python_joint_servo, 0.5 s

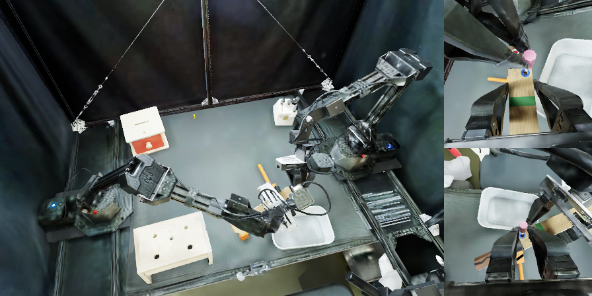R joints 8 -11 30 40 61 -102, -171 -159 175, -59 13 -80, -2 98 18, 13. L joints -30 44 -34 55 69 -57, -157 -124 123, 54 -60 -59, -84 -32 -43, 42. Camera -510 150 905, 60 -13 -79, -22 -97 -1
right.servo_j([0.148, -0.194, 0.529, 0.700, 1.063, -1.785])
right.gripper.move(0.013)
left.servo_j([-0.529, 0.769, -0.593, 0.961, 1.207, -0.987])
left.gripper.move(0.042)

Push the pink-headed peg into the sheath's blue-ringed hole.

right.servo_j([0.137, -0.179, 0.542, 0.714, 1.050, -1.815])
right.gripper.move(0.000)
left.gripper.move(0.025)
